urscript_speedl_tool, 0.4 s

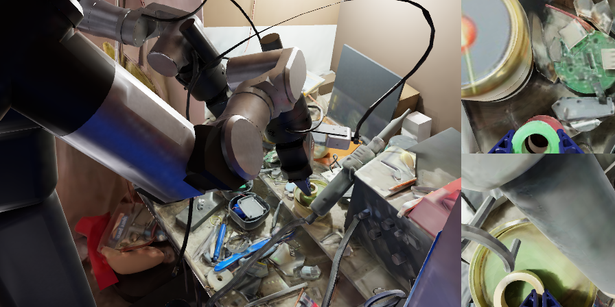R 156 687 655, 40 91 -6, -15 1 -99, 5. L 41 689 833, 55 83 4, 8 0 -100, 29. Camera 779, 0 67 74, 100 0 0

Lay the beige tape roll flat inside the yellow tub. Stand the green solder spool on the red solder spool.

speedl(in_tool([-0.002, -0.001, 0.006, 0.01, -0.01, 0.00]), a=5) # right
rq_move(217) # right
speedl(in_tool([-0.003, 0.001, 0.006, 0.01, 0.00, -0.01]), a=5) # left
rq_move(141) # left
